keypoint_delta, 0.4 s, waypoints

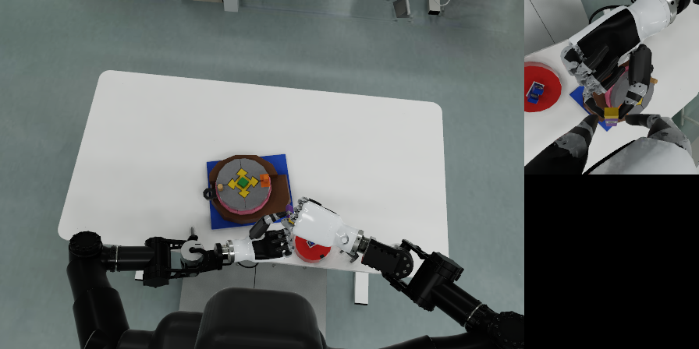R 91 997 242, -44 85 29, -77 -52 36, 27, tips 13 126 188, 15 174 205, -4 127 155, -24 136 149, -45 144 144. L 83 1027 266, 57 -31 76, 77 52 -37, 14, tips 15 111 199, 12 162 213, 23 124 157, 41 135 149, 59 146 140. Camera 1223, 2 94 34, 100 -2 0

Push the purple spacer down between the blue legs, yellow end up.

R492518505503502496497498500t500501500i500499500l500500500 L501501501488492505510507494t500500500i500500500l500500500
